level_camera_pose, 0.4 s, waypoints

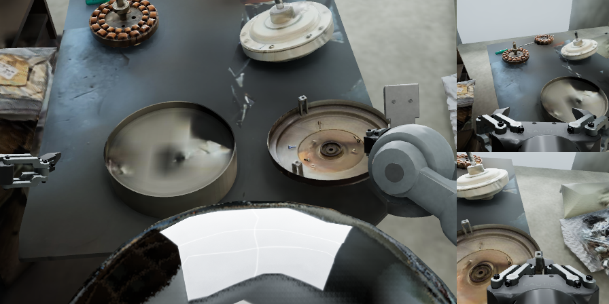R 229 774 696, 16 65 74, 99 -11 -11, 12. L -302 639 573, 25 56 79, 95 1 -31, 101. Camera 866, -3 76 65, 100 5 0
R557694424516565574599489489012 L425660393525556579595501469101

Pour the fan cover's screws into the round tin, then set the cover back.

R545678432510557581596473507000
